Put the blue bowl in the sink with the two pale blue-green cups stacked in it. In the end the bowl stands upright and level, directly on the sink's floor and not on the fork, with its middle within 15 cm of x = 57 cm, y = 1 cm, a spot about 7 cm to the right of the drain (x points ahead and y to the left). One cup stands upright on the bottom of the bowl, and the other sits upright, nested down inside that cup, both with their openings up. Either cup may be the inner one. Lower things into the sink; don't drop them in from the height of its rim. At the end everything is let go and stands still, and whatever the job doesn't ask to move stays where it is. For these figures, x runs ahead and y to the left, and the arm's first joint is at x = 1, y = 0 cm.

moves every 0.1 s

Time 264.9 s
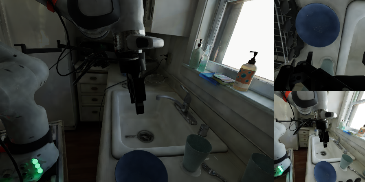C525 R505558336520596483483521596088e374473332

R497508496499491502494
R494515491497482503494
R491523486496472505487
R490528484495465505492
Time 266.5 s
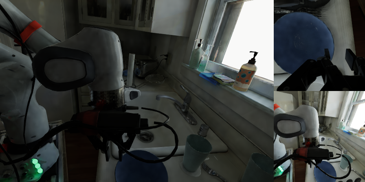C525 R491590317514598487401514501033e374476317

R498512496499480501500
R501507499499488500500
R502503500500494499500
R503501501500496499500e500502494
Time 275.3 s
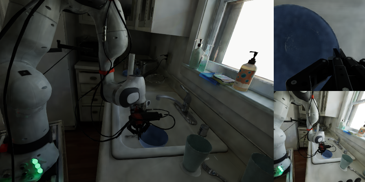C525 R517636388516598488403513477004e452478374

R511557502
R510545502
R509535503
R508529504
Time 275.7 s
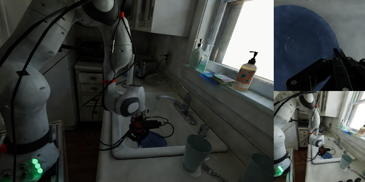C525 R518648387516598486404513476004e459488381

R506526503
R505521503
R504517502
R503514502
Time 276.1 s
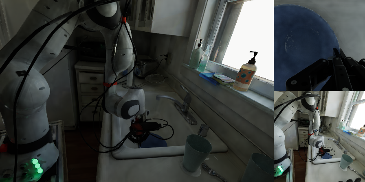C525 R519652388517598486404513476004e461491383

R503512502
R503512502
R502511502
R502508501500501500527
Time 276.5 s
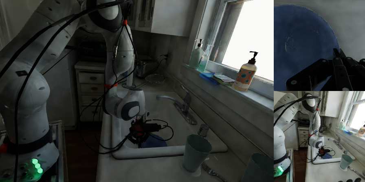C525 R520654388517598486404514477004e462493384

R501505500500501500527
R500502500500500500526
R500500499500500500516
R499499500500500500506
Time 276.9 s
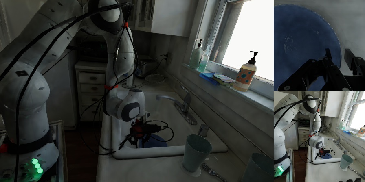C525 R520655388517598486404514478031e463494385

R499498500
R499498500
R499498500
R499498500
R499498500
R499498500
R499498500
R499498500
R499498500
R499498500
R499498500
R499498500
R499499499
R498499499
R498499499
R498499499
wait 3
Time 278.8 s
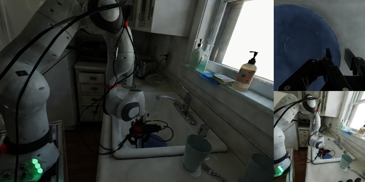C525 R520655388517598487403514478031e463494385

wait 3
R499490500
R497479502500499500500
R498460498501498501500
R499444494502497501500
R508429480502495502500
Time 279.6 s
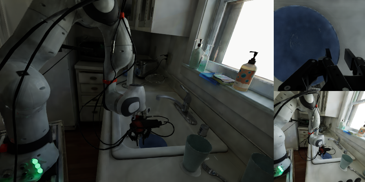C525 R520648389518598488404515478031e459488381

R516421467503494502500
R522416457503493502500
R524415453504493502500
R523416454504493502500
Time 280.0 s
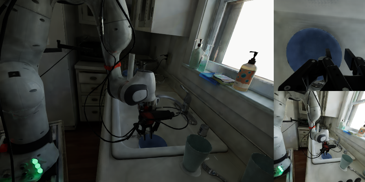C525 R528623377517598491404514475031e450472360

R521417458504493502500
R521419461505493502500
R522420462505492502500
R526423460504492502500
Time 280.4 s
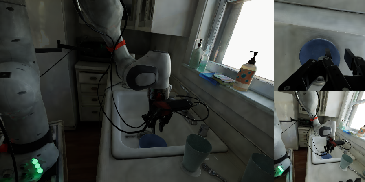C525 R534600365515599497405513470031e436464344

R531425456504493501500
R538436448504493501500
R543447441504493501500
R544465440503494502500
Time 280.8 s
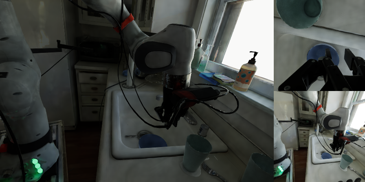C525 R542581349514599503407515466031e428462337

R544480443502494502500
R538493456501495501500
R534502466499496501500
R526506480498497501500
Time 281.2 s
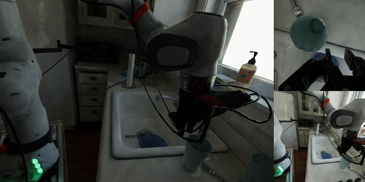C525 R549576336514599507408516464031e431463336

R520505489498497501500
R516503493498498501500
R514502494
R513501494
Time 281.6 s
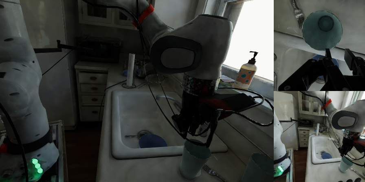C525 R550577335513599506408515463031e434463338

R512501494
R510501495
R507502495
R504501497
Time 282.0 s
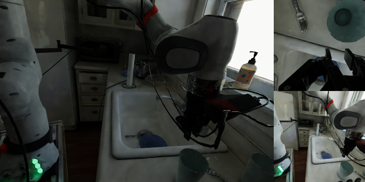C525 R553577334513599505409514462031e436464339

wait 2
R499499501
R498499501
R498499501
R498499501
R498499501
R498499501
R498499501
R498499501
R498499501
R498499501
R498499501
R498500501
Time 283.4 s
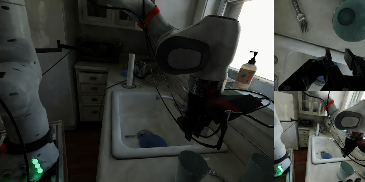C525 R554577334513599505409514462031e437464339

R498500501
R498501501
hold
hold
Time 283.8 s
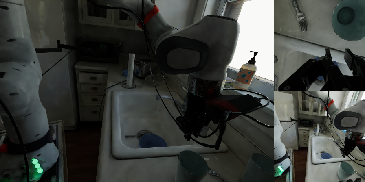C525 R553577334513599505409514462031e436464339

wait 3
R496500491
R492501483
R483501470
R477501459
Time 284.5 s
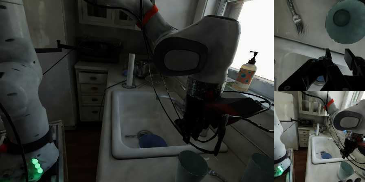C525 R550578330512599506408513463031e434464337

R473501452
R471501450
R477506460
R483511470
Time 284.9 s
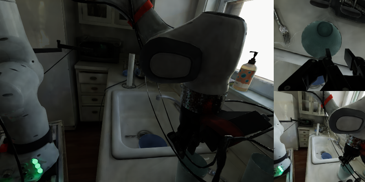C525 R542579316512599507408513464031e429463333

R493518484498498498500
R500524492498498499500
R505529497498498499500
R509532498
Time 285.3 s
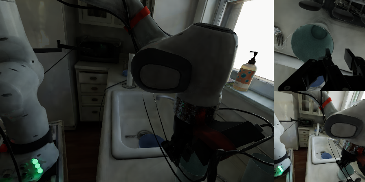C525 R539584315512599507408514463031e430463333

R511530497
R511527496
R510518495
R509511495
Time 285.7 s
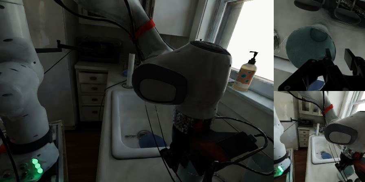C525 R540591315511599507408513462031e435464335

R509506495498499498488
R509503496498499498488
R508503496498499498478
R506503497498500499488
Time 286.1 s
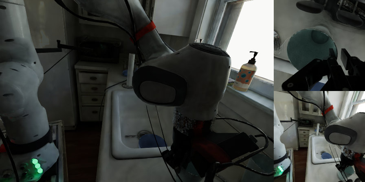C525 R541591315513599506409514462013e436464335

R505503497499500500482
R504502498499500500492
R503501498500500500493
R502500499
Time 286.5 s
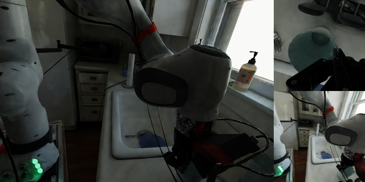C525 R542592314513599506409514462003e437464336

R501500499
hold
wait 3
R498490502500498501497
R498480505500496501497
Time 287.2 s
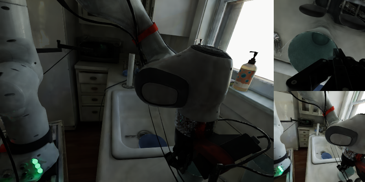C525 R542592314513599505409514461003e437464336

R495471521499492501497
R492464537500489500497
R487469561500487500497
R482476578500486500497
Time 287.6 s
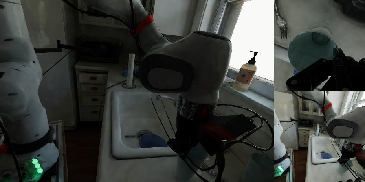C525 R544585324512599506414514450003e433463336

R477485587500486500497
R474492590500486501497
R474497587499485501497
R475500584499485500497
